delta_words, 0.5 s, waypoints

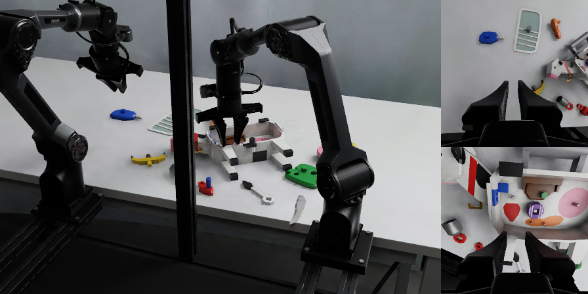R 20 670 1242, 2 100 -3, 94 -1 34, 29. L -250 557 1308, 16 88 44, 94 0 -34, 15. Camera 740, 0 49 87, 100 0 0

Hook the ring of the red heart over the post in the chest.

R left 39 up 10 near 129 tipaway 6 ccw 9 tipleft 3 close 1 L right 0 tipaway 0
